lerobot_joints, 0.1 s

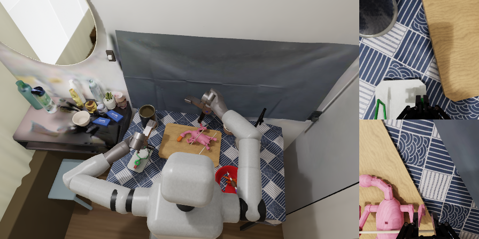R joints 96 5 -125 -42 70 51 46, 589 -77 103, 10 12 -99, 84 -54 2, 23. L joints -41 63 56 -117 -116 55 54, 399 228 55, 33 -14 -93, -33 -94 3, 4. Camera -181 10 1243, 56 4 -83, 7 -100 0
{"right_j1.pos": 96.4, "right_j2.pos": 5.4, "right_j3.pos": -125.4, "right_j4.pos": -41.5, "right_j5.pos": 70.2, "right_j6.pos": 50.8, "right_j7.pos": 46.0, "right_grip.pos": 33, "left_j1.pos": -40.6, "left_j2.pos": 63.2, "left_j3.pos": 56.5, "left_j4.pos": -117.2, "left_j5.pos": -116.2, "left_j6.pos": 54.7, "left_j7.pos": 53.6, "left_grip.pos": 5}

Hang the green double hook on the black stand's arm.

{"right_j1.pos": 102.4, "right_j2.pos": 18.1, "right_j3.pos": -121.5, "right_j4.pos": -61.7, "right_j5.pos": 71.3, "right_j6.pos": 49.4, "right_j7.pos": 31.8, "right_grip.pos": 35, "left_j1.pos": -44.1, "left_j2.pos": 61.8, "left_j3.pos": 54.1, "left_j4.pos": -116.8, "left_j5.pos": -126.2, "left_j6.pos": 50.4, "left_j7.pos": 59.2, "left_grip.pos": 0}
